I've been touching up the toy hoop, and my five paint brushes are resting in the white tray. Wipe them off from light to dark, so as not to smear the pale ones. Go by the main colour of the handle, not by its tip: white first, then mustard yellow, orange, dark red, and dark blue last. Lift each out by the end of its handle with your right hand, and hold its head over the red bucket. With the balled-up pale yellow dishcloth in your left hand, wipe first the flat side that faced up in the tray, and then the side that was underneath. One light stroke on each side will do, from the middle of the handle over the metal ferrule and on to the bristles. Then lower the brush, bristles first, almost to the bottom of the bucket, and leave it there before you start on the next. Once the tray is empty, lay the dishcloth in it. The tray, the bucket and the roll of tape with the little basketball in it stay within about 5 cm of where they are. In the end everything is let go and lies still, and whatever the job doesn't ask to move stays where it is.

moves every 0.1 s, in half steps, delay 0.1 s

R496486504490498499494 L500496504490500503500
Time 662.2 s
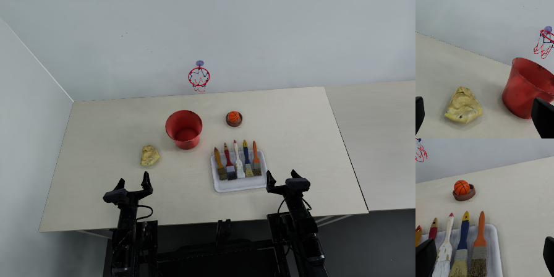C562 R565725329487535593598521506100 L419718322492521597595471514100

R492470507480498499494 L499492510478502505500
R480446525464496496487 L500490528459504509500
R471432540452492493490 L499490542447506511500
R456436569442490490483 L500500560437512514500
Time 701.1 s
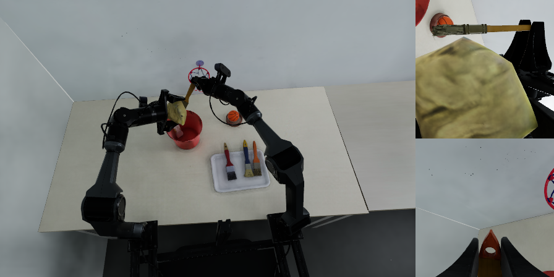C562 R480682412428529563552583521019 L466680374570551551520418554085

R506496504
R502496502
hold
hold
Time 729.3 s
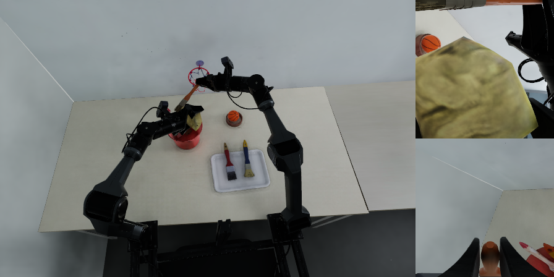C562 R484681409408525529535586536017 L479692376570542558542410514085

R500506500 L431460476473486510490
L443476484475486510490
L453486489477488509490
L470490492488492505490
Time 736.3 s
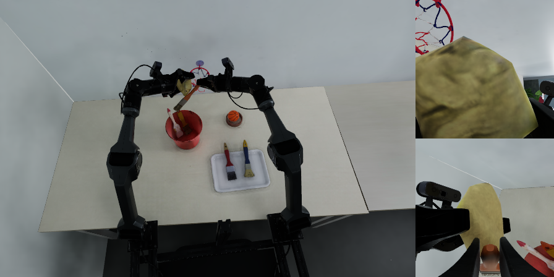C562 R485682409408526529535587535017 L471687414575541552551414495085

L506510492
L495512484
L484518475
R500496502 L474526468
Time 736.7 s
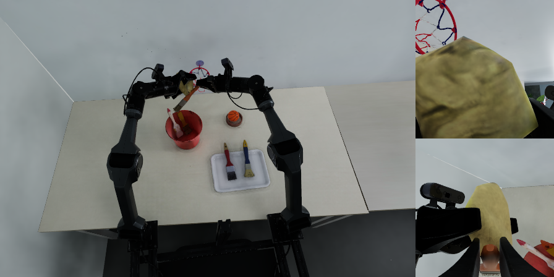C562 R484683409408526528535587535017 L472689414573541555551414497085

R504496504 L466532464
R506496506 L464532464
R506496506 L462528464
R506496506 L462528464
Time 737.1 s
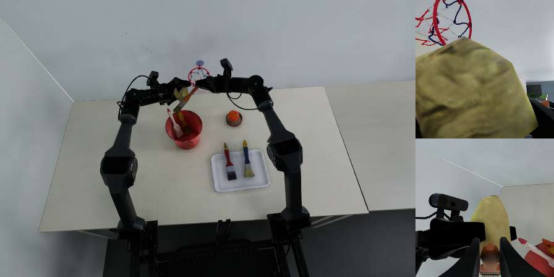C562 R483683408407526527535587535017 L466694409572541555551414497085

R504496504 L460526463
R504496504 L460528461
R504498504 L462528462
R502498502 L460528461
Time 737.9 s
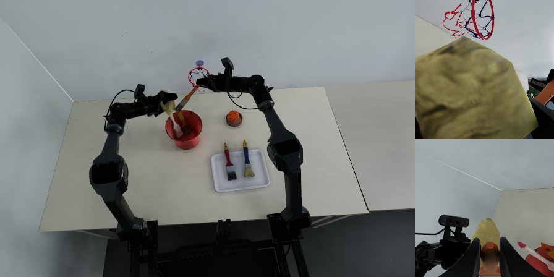C562 R484682410408525530535587535017 L451701400573541555551414496085

R498504496 L488504501
R498504496 L496506500
R498502496 L496506502
R498502496 L498506502
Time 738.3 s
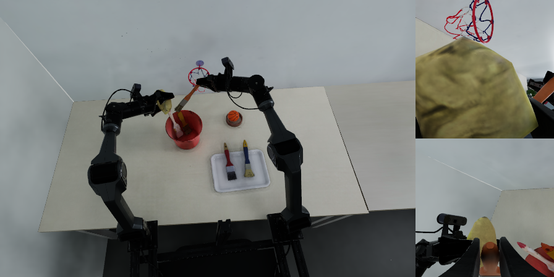C562 R484682410408525530535587535017 L449700400573540555551414496085

R498502496 L498504502
R498502496 L498504500
R498502496 L498502500
hold
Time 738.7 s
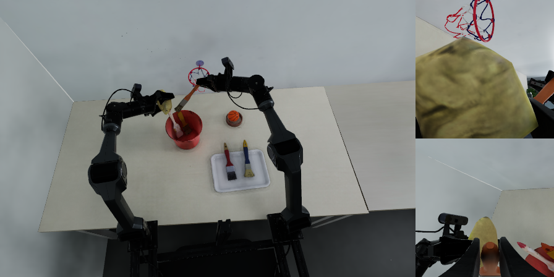C562 R484682410408525530535587535017 L449701400574541554551414496085

L487492483
L476482466
R488508493505498490490 L462466437
R481514489509498483490 L455452413500496500490
R465522482518500469490 L465450394498488498490
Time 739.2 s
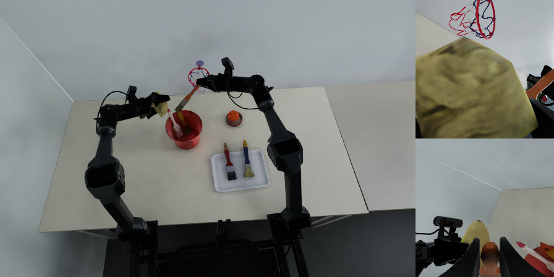C562 R484683410408527530537586536017 L444698395573541554550414497085

R450530473523500459490 L477454382494482496490
R440530468529500450490 L499468384490472493490
R438530470533502446490 L517480389487464491490
R441530474538504444490 L524490399487460491490
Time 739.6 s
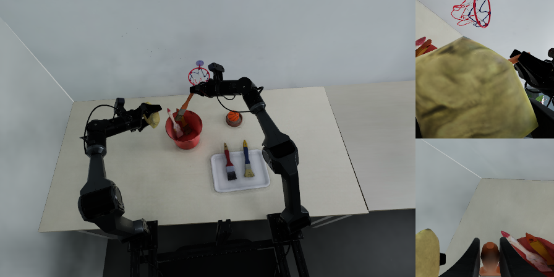C562 R476689404416545530554571546017 L441691375568541560549413505085

R441530476538504444490 L524494409487456491490
R441532478540504444490 L519496425489462491490
R441540480538504444490 L514496441491468491490
R445574481531504446490 L506498466494480496490
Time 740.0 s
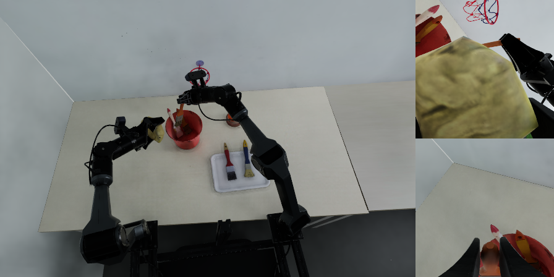C562 R465692398432561541571539558017 L445689360556544570543412520085

R451600481527504448490 L501500486498488498490
R461612486523502457490 L498502498500492498490
R466616492520502467490
R476604500515502481490
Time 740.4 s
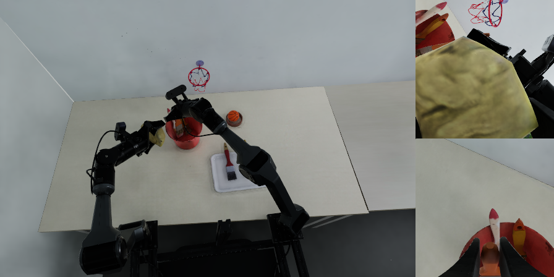C562 R457707392451572549578511562017 L446689357553544572541412524085

R482590505513502489490
R488572507510500495490
R490560507508498499490
R490538505508498501490
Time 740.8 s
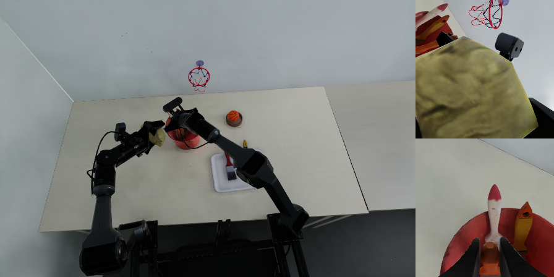C562 R455720391457573552579503561017 L446689357552544573540412525085

R490520505506498500490
R492508503506498500490
R492504503506498500490
R492504503506498500490
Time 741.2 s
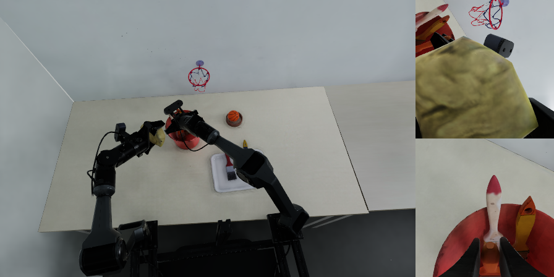C562 R455725391457573553579502561017 L446689357552544574540412525085

R492504503
R494504502
R496506500
R498506498
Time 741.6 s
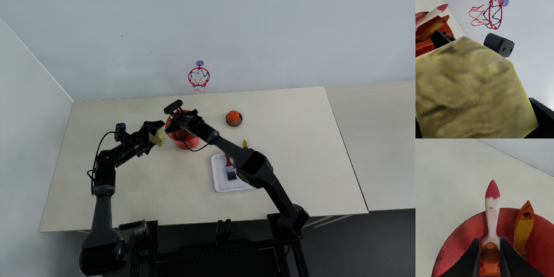C562 R455724392456572555579501561017 L446689357552544574540412525085

R498504498
hold
hold
hold
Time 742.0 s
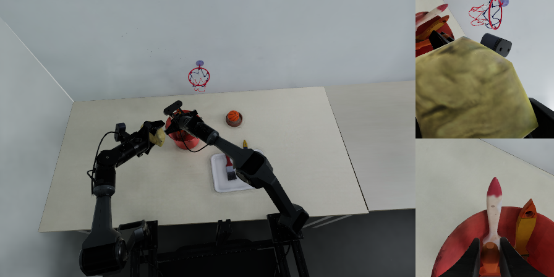C562 R455725392457572555579501562017 L446689357552544574540412525085

hold
R500498500500500500516
R500498500500500500516
R500498502500500500511
hold
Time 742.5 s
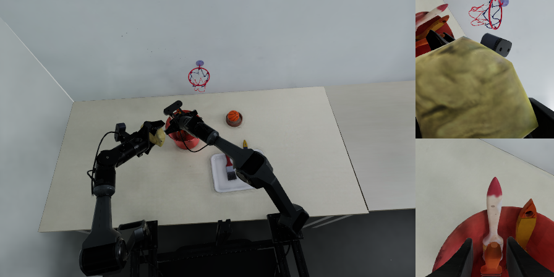C562 R455725392457572555579501562030 L446689357552544574540412525085

hold
hold
R509482491
R515466481
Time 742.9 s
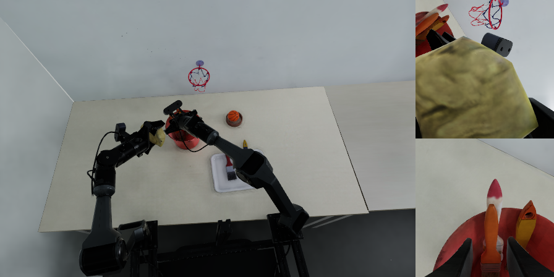C562 R454725392456571555579501562031 L446689357552544574540412525085

R532436466
R543410455
R581430457488508493500
R612464465477516487500
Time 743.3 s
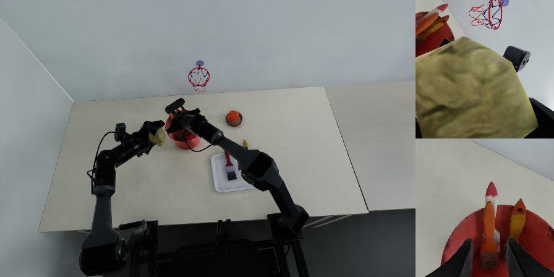C562 R459715388457571555579501561031 L446689357552544574540412525085

R636526476465524480500 L509492509496502496490
R651570493457530475500 L517484517491504491490
R653594492453532475500 L532474532485508487490
R649600481451534477500 L542474541477510483490
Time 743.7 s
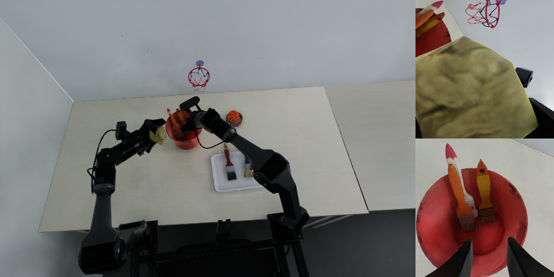C562 R479717385471584547586501551031 L448687358554543572537411526085

R638602469449536481500 L555476550469512480490
R629604462447538481500 L565476554465512480490
R609602461449538483500 L567482552463510482490
R593604460449536483500 L563490548465508484490
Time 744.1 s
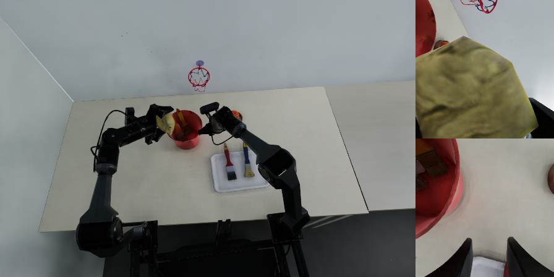C562 R501733382489596527594501533031 L457682367563546562528412537085

R571594460457530485500 L552498537471506488490
R556578463463526486500 L542502529475504490490
R536548472476516493500 L525506518484504497490
R521524479484510495500 L511506509490502499490
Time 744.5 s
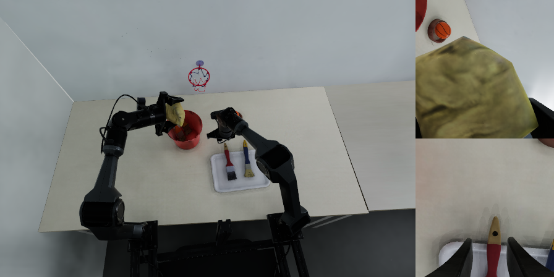C562 R511747378500600509598499519031 L466680373568550553522416550085

R513510485490506497500 L504508504
R511508487492504499500 L500506502
R509508489494504500500 L500506502
R509508491494504500500 L500506504
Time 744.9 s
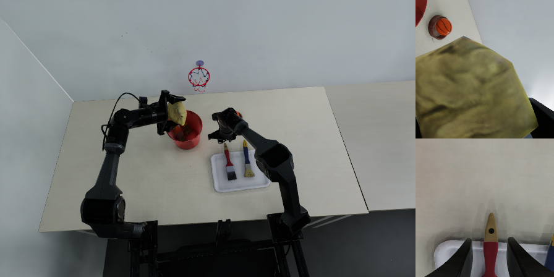C562 R512748377501600506599498517031 L467680373569550552522417552085

R506506492 L500506504
R506504494 L500504502
R504504494
R502504496
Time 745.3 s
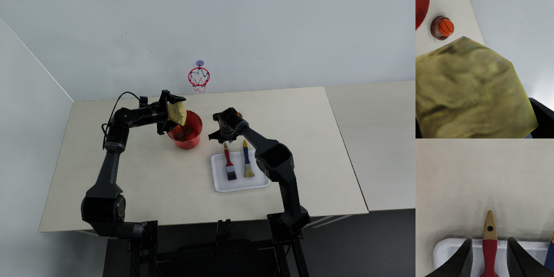C562 R513748377501600504599499515031 L467681374569552551523418552085

hold
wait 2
R500520500498500500500
R500540498494502498500
R500558500
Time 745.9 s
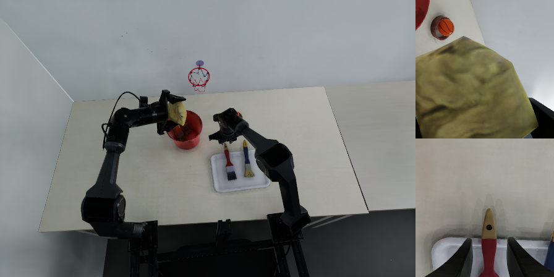C562 R513750376501600503599498515031 L467681374569552551523418552085

R500564502
R498558506
R495552510
R493530512504500504495
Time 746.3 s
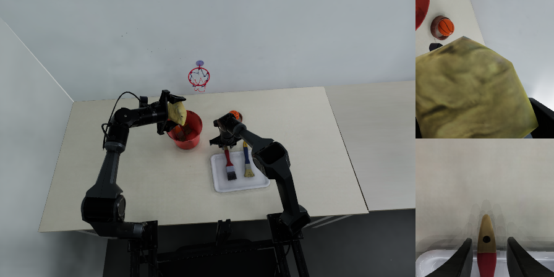C562 R514759375504600499599497514031 L467681374569552551523418552085

R493514510504500504495
R495502510504500502495
R495500510
R496500508
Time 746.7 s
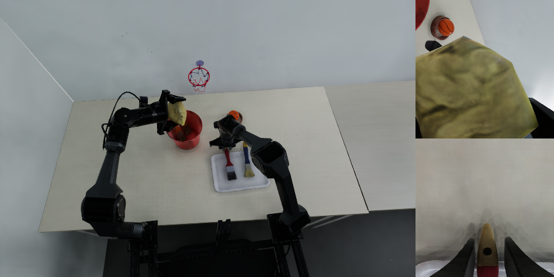C562 R514763375503600498599497514025 L467681374569552551523418552085

R494498508
R496498508
R496498506502500502495
R498498504502500502495
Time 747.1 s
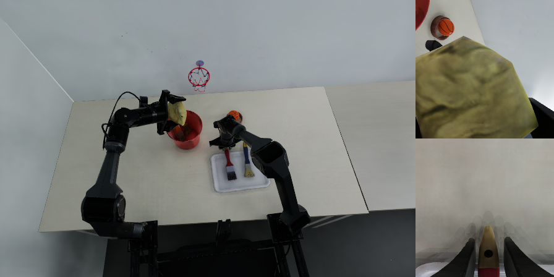C562 R514763375502600499599498514024 L467681374569552551523418552085

R498498502502500500495
R500498502502498500495
R500500500500500500495
R500500500500500500495
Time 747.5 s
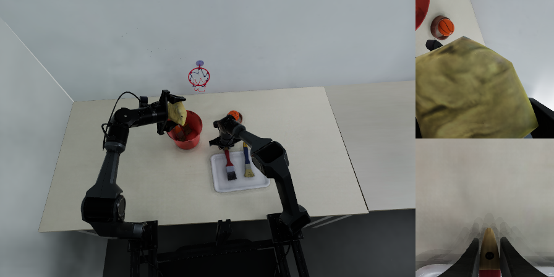C562 R513763376502600500599498514017 L467681374569552551523418552085

R500498500500500500495
R500500500500500500495
R500500500500500500495
R500500500500500500495
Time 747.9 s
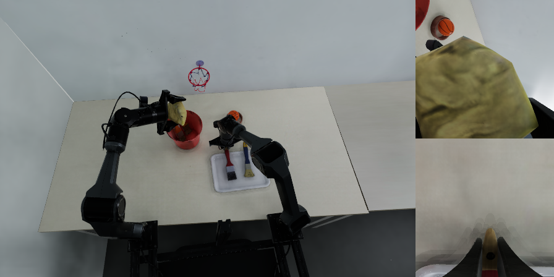C562 R513763376502600500599498514012 L467681374569552551523418552085

R500500500500500500495
R500478500500500500508
R500458500
R496424504502500504500
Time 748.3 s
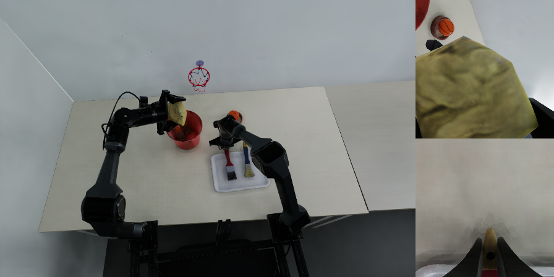C562 R513763376502600500599498514012 L467681374569552551523418552085

R492392507506500506500
R474370528513502519500
R459362548520504531500
R448356559526504540500
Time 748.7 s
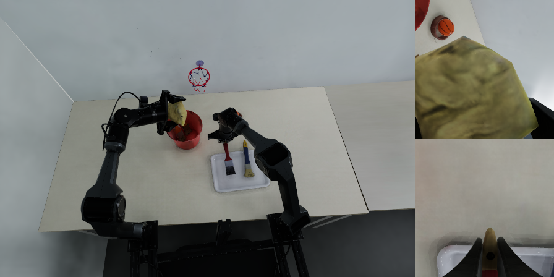C562 R510748379496600505599503512012 L467681374569552551523418552085

R446352561527504544500
R442348557529502550500
R439346550529500552500
R433350548531498556500
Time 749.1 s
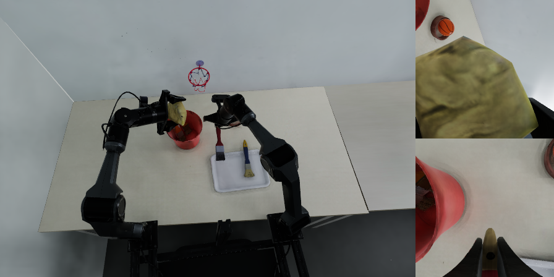C562 R503729388476595518597522511012 L467681374569552551523418552085

R425354547534496560500
R423364545534498562500
R423370545534500564500
R429378548532504564500
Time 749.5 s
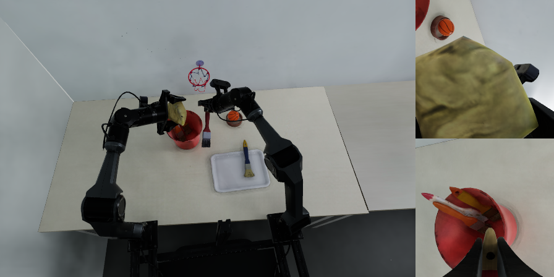C562 R490707396445577532583553517012 L467681374569552551523418552085

R437382550532508566500
R460392556528516560500
R480406559525522556500
R499424554519524543500
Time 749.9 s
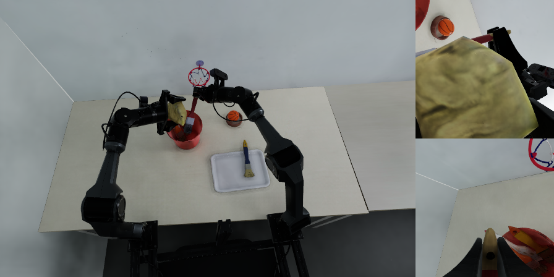C562 R480691404425548545562575523012 L467681374569552551523418552085

R511440547514524533500
R512460529509516519500
R509476515505508510500
R506484504504502504500
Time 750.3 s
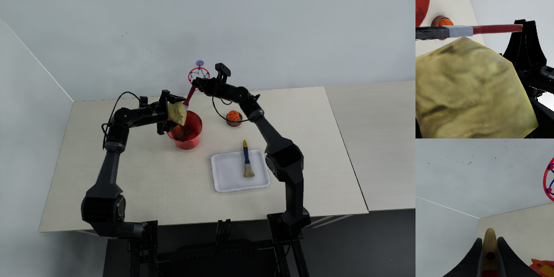C562 R480684411424532556551583522012 L467681374569552551523418552085

R504486500
R504488500
R504488500
R504488500
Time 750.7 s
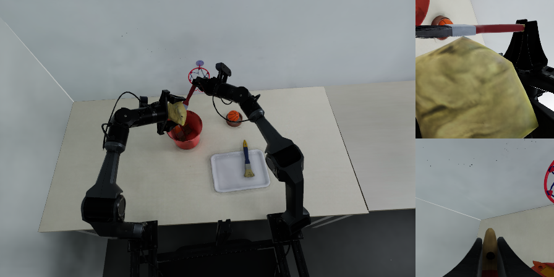C562 R481684411424531557550584522012 L467681374569552551523418552085

R502490500
R502490500
R500492498
R500494500
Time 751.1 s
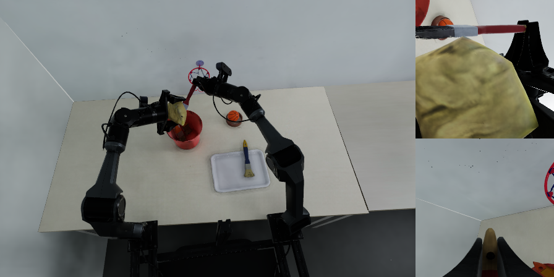C562 R481683411424531557550584522012 L467681374569552551523418552085

hold
hold
hold
L514506497506502498490
L528510496514502497490
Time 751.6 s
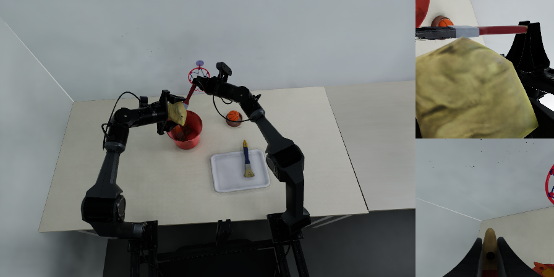C562 R481683411424530557550584522012 L467681373569551551523418552085

L552520495524504494490
L566520494535504490490
L570530508533502490490
L565542522529500492490
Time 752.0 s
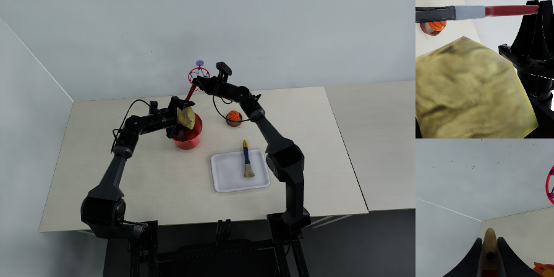C562 R481683411424530557550584522012 L474686373572545553522413544085

L544546533518498495490
L530552538508498499490
R500502498 L500540536504498502490
R502502498500496502500 L478526533
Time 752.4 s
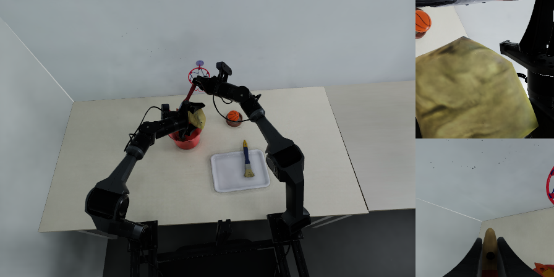C562 R481682411424530557550584523012 L484693377574536557519408533085

R504502496498488504500 L472516524507502508490
R504504492496482504500 L475510518511504513490
R505508488496474504500 L481508511515506515490
R503510486496472504500 L475514514515504517490
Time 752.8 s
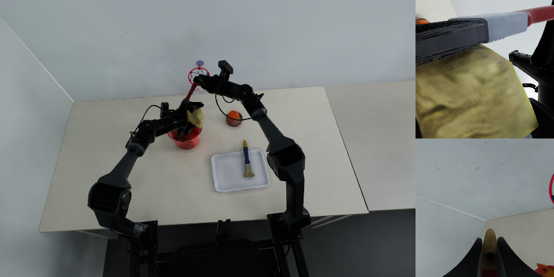C562 R482681412421528555547585524012 L482696380573537557524407530085

R501512484496470502500 L471516518515504517490
R501512484496470502500 L471514518515504519490
R499512482498470502500 L475512514517504519490
R499512480498468502500 L477512511517504517490
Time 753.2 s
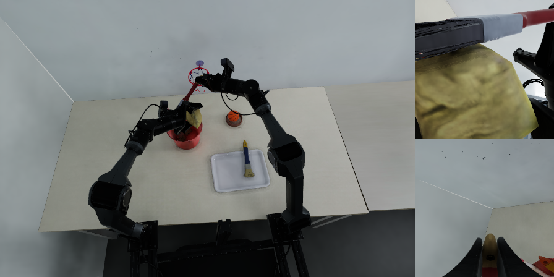C562 R484681412414526544541586529012 L480698382573539557532408522085

R497512480498472502500 L479510511515502515490
R497514478498474500500 L481510509511500513490
R495514480498480498500 L484510507507498508490
R493516480498482498500 L484508507506498506490
